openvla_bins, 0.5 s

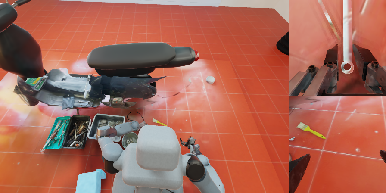R 394 399 1268, -16 -35 92, 98 -16 11, 101. L 23 401 1528, 41 37 83, 34 79 -51, 22. Camera 1512, 1 -54 -84

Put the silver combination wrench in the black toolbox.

128 128 128 128 128 128 255 129 128 128 128 127 128 0
